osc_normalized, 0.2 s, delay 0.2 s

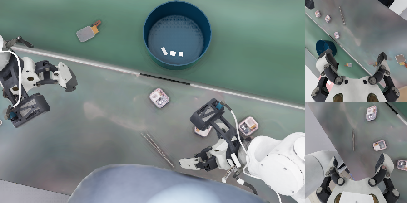R 272 -77 108, 5 63 -78, 72 -56 -41, 120. L 302 257 180, -19 -54 -82, -61 72 -33, 120. Camera 181 8 983, 19 4 -98, 21 -98 0

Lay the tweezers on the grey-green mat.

[-0.002, 0.001, -0.002, 0.000, 0.000, 0.000, -1.00, 0.000, 0.000, 0.000, 0.000, 0.000, 0.000, -1.00]
